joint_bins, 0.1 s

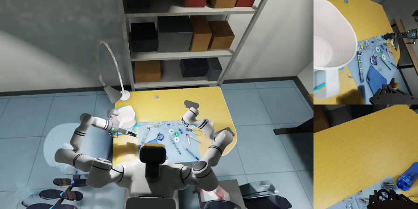R joints 49 85 -110 -92 -132 -97 244, 429 -245 47, 33 -11 -94, -31 -95 0, 36. L joints -20 -77 86 97 72 90 -187, 270 123 140, 0 -76 -65, -36 -60 71, 4. Camera -152 -3 1195, 53 -1 -85, 3 -100 3

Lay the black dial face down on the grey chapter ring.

128 130 127 124 127 126 131 124 128 128 128 128 128 128 128 12
